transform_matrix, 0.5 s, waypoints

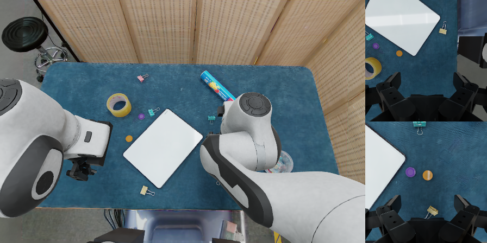R 456 -135 148, 0 0 -100, 10 -100 0, 85. L 335 250 322, 0 1 -100, -100 0 0, 85. Camera 245 5 861, 37 3 -93, 10 -99 1
right matrix: 0.995 0.096 0.000 0.456 0.096 -0.995 0.002 -0.135 0.000 -0.002 -1.000 0.148; gripper: 0.085
left matrix: 0.004 -1.000 0.001 0.335 -1.000 -0.004 0.007 0.250 -0.007 -0.001 -1.000 0.322; gripper: 0.085

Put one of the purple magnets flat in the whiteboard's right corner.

right matrix: 0.739 0.674 -0.005 0.474 0.674 -0.739 -0.001 -0.085 -0.004 -0.003 -1.000 0.046
